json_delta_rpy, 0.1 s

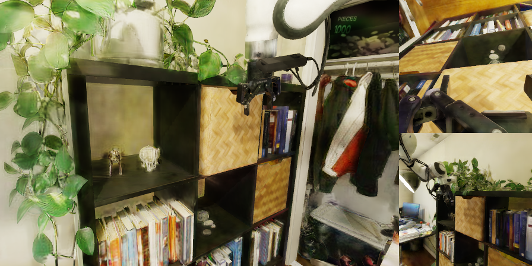R 474 142 602, 14 -28 -95, 28 93 -23, 88. Camera 78 695 646, 77 -61 -18, -61 -79 3

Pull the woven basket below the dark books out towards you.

{"arm": {"position": {"x": 0.0, "y": -12.5, "z": -5.9}, "rotation": {"roll": 1.8, "pitch": 0.0, "yaw": -0.8}, "grip": 0.67}}
